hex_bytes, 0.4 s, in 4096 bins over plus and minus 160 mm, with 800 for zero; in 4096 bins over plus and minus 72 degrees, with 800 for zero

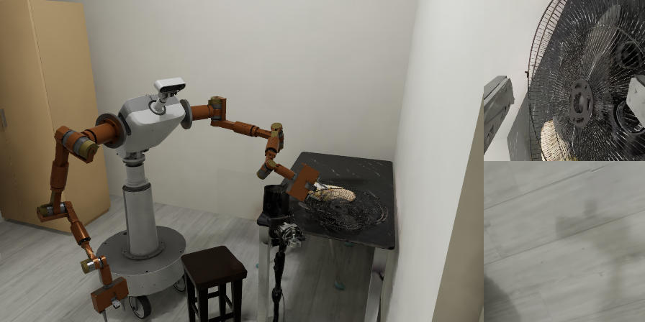R -596 1260 1360, 9 99 -8, -64 0 -77, 84. L 371 724 1546, 85 53 5, -49 83 -27, 57. Base. Camera 920, 0 34 94, 100 0 0

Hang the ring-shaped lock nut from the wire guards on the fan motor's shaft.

8008008008008008000075808A5A2355C5BA3EA557800800800
